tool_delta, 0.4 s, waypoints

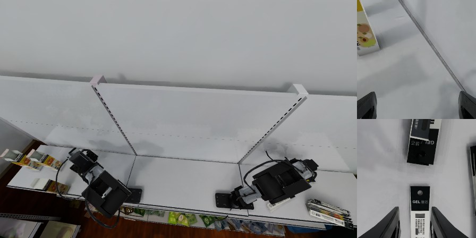R 572 825 204, 21 98 6, 22 2 -98, 30. L -578 775 310, -74 49 46, 52 -2 86, 77. Camera 882, 0 78 62, 100 0 0

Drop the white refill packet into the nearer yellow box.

R491503517497497499501 L500500500500500500501
